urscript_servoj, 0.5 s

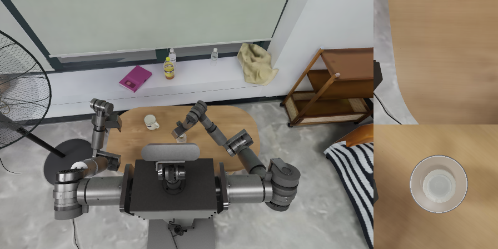R joints 150 -99 -127 -87 33 118 15, 417 -12 147, 25 20 -95, 64 -77 0, 80. L joints -117 -87 105 -111 -12 135 -22, 456 430 104, 1 1 -100, 3 -100 -1, 80. Camera -159 -40 1227, 50 -1 -86, -1 -100 0
servoj([2.6099, -1.7315, -2.2121, -1.5128, 0.5784, 2.0523, 0.2596]) # right
rq_move(0) # right
servoj([-2.0363, -1.5210, 1.8248, -1.9345, -0.2015, 2.3545, -0.3814]) # left
rq_move(0) # left

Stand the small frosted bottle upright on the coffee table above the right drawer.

servoj([2.5457, -1.7043, -2.2580, -1.5065, 0.5584, 1.9719, 0.2519]) # right
